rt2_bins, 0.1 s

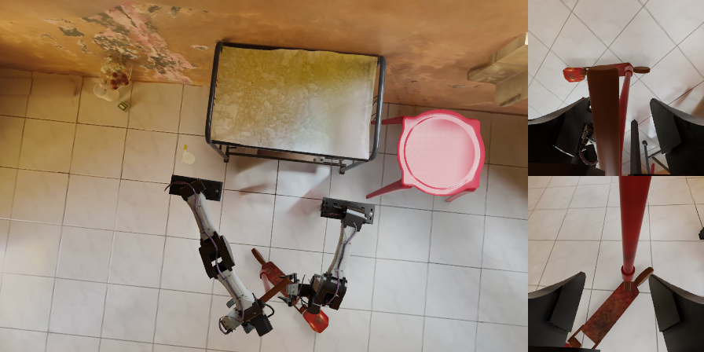R -402 -104 -261, -12 96 -24, 99 10 -11, 87. L -447 25 -32, -40 24 -88, 69 71 -12, 87. Camera -4 5 1546, 6 3 -100, 15 -99 -2

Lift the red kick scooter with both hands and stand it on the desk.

0 128 128 128 128 128 128 0 128 128 128 128 127 128 122
